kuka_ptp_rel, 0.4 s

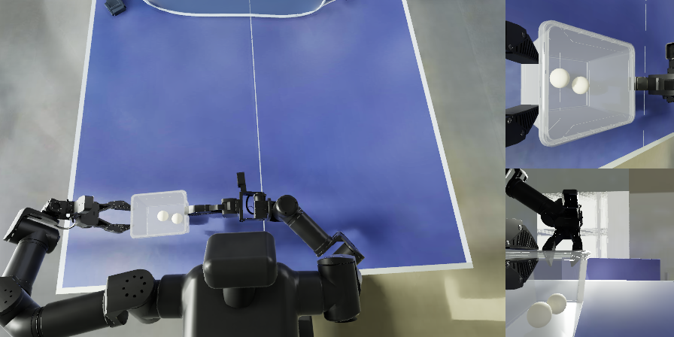R joints -9 -21 38 -101 -113 46 -3, 269 191 124, -2 100 0, 0 0 -100, 11. L joints -72 103 -100 -93 42 -28 -72, 259 401 103, 2 -71 -70, -100 -3 0, 53. Camera 36 -43 1277, 31 0 -95, -4 -100 -1

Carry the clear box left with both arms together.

R: PTP_REL {A1 0.61, A2 -2.65, A3 -1.12, A4 -1.36, A5 -1.45, A6 1.02, A7 0.72}
R: GRIP(30.7)
L: PTP_REL {A1 -0.17, A2 -0.92, A3 -0.24, A4 4.66, A5 1.66, A6 -2.85, A7 -3.24}
L: GRIP(52.0)
